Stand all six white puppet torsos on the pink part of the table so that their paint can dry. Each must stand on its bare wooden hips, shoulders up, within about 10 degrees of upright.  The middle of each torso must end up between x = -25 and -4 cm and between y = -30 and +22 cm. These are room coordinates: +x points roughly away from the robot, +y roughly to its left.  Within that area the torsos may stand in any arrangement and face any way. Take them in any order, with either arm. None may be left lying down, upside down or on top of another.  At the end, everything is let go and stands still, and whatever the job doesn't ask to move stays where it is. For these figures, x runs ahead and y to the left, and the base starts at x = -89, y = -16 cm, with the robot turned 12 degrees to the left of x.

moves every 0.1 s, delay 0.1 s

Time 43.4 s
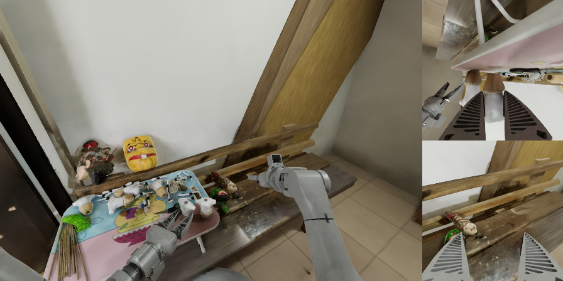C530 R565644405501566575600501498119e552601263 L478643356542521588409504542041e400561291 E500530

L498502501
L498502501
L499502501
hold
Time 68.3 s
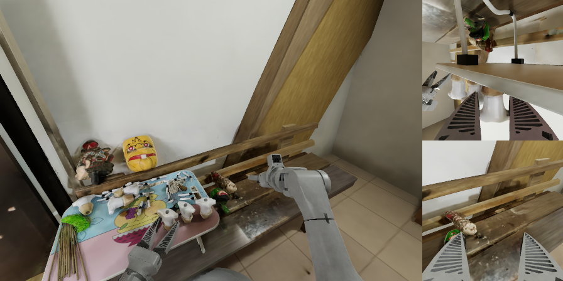C530 R565644405501566575600501498119e552601263 L463645350533498594406505533065e399582257 E500530

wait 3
L498499495
L496499490
L493498478
L490497470
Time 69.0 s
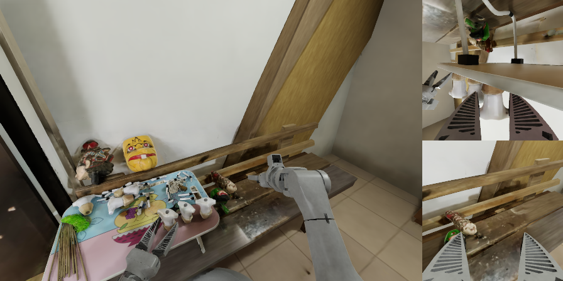C530 R565644405501566575600501498119e552601263 L462645347533498594406505533065e398582255 E500530

L478493472499495498500
L467488477499490495500e492494471
L455482492498486490495e491492474
L448483501496484487495
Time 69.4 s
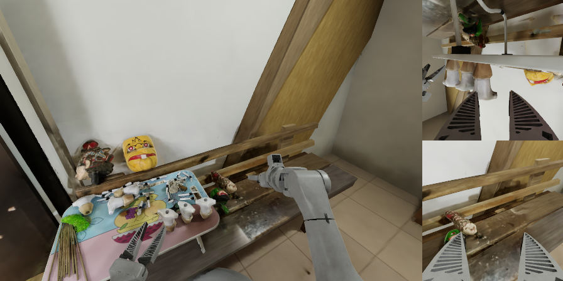C530 R565644405501566575600501498119e552601263 L450640340522496597403510523064e395579249 E500530

L447479514495481484493
L447478523495479482493
L456481526493480481495
L462483528492480480500e489481502
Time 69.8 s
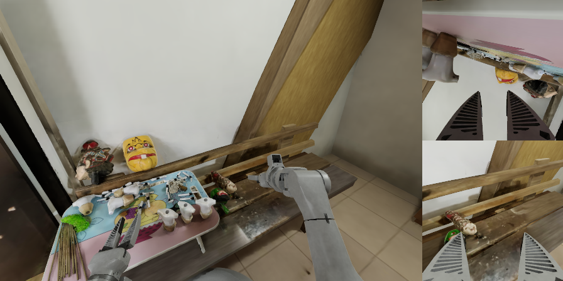C530 R565644405501566575600501498119e552601263 L425632348490505599408538489053e390573247 E500530

L471486528491482480500e489481502
L479497520488483479500
L481497523487483480500
L483492527488484480500
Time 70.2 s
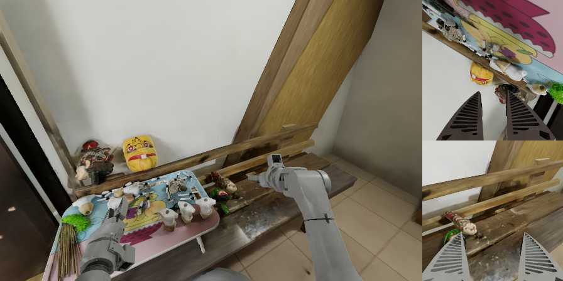C530 R565644405501566575600501498119e552601263 L413630357469524592427556461053e387566250 E500530

L487492528488485480500
L489493529487485481500e497486514
L491493530487485482500e500494514
L496504522485486482500
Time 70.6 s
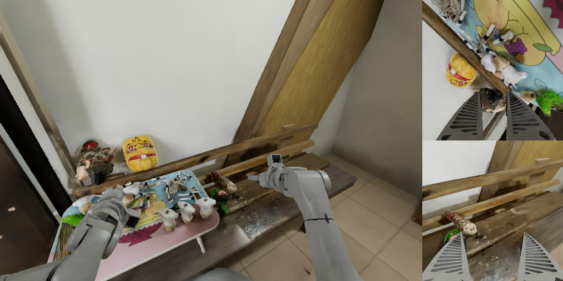C530 R565644405501566575600501498119e552601263 L405630368458552575458562434053e385558259 E500530

L497500527486486483500
L495498531486486484500
L486487541487482484500e507444567
L484482547486480483500e513447564
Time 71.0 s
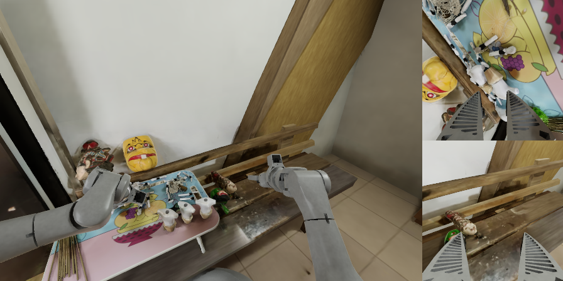C530 R565644406501566575600501498119e552601263 L406639372462576552483550415053e387552274 E500530

L488484551485479483500e520453563
L494486554486480483500e529460562
L501487550489484486500e533470554
L503492542491489489500
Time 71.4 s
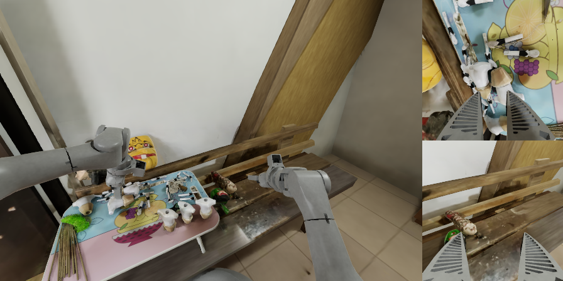C530 R565644406501566576600501498119e552601264 L402641384471593521517527405053e395538295 E500530

L505503525492492491500
L505505515493494494500
L505506507494496496500e525490521
L503501507496497497500
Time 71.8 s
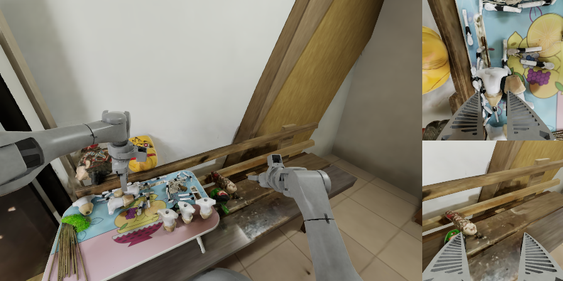C530 R565644406501566576600501498119e552601264 L402643392480598507531513406053e407533309 E500530

L501498507498498498500
L502501502
L503501500e505492504
L502501500e503492503
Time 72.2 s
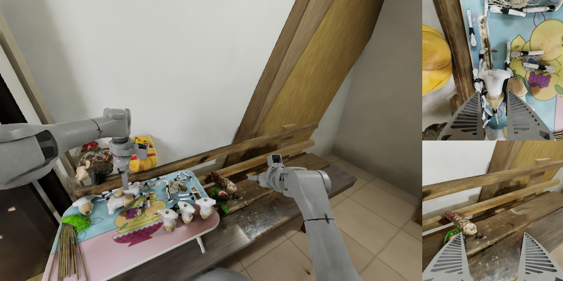C530 R565644406501566576600501498119e552601264 L403645393482598502534508406053e412531313 E500530

L499494505
L500497502
hold
hold
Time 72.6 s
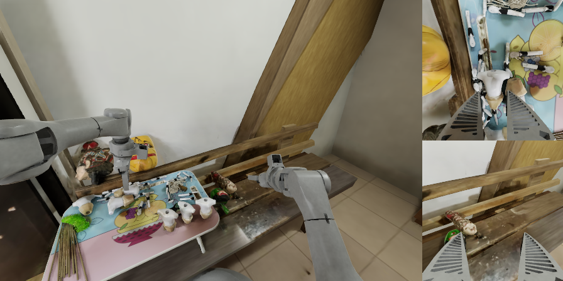C530 R565644406501566576600501498119e552601264 L403644394482598503534509406053e412530313 E500530

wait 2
L499502500503500498500
L498504500505500497500
L496507496505500497500
L497507496e491495494
L497508496e501493502
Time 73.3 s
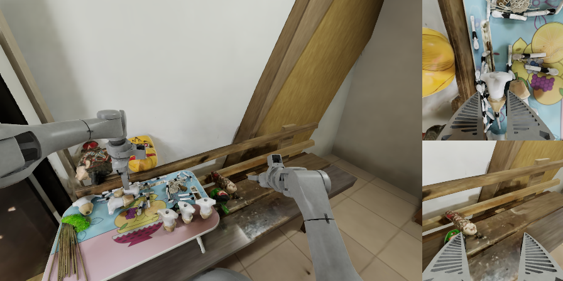C530 R565644406501566576600501498119e552601264 L403645394486599509533514407053e407530309 E500530

L497500504
L498502503
L500506501
L500507500
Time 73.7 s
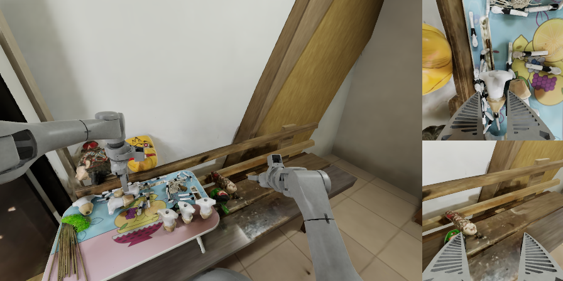C530 R565644406501566576600501498119e552601264 L402646395486598510534515407053e407528309 E500530

L500508499e506497505
L500508499e506496505
L500501505
L500503503
